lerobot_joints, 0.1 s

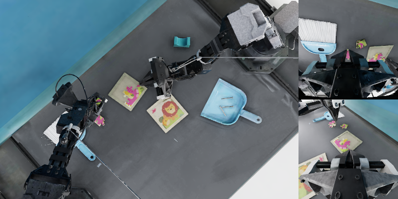R joints -20 26 44 14 -38 -5, 189 -42 16, 43 73 -52, 86 -50 1, 0. L joints 37 15 26 -1 46 -63, 220 169 30, 2 -4 -100, 19 -98 4, 6. Camera -37 123 1396, 12 -10 -99, -67 -74 0
{"right_j1.pos": -19.5, "right_j2.pos": 26.3, "right_j3.pos": 43.7, "right_j4.pos": 14.1, "right_j5.pos": -38.5, "right_j6.pos": -5.3, "right_grip.pos": 0, "left_j1.pos": 37.3, "left_j2.pos": 14.8, "left_j3.pos": 26.5, "left_j4.pos": -0.5, "left_j5.pos": 45.8, "left_j6.pos": -63.2, "left_grip.pos": 9}

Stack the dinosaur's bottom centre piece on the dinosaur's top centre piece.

{"right_j1.pos": -19.5, "right_j2.pos": 26.2, "right_j3.pos": 43.7, "right_j4.pos": 14.3, "right_j5.pos": -37.3, "right_j6.pos": -5.4, "right_grip.pos": 0, "left_j1.pos": 37.7, "left_j2.pos": 16.9, "left_j3.pos": 27.3, "left_j4.pos": -0.6, "left_j5.pos": 46.0, "left_j6.pos": -62.6, "left_grip.pos": 27}
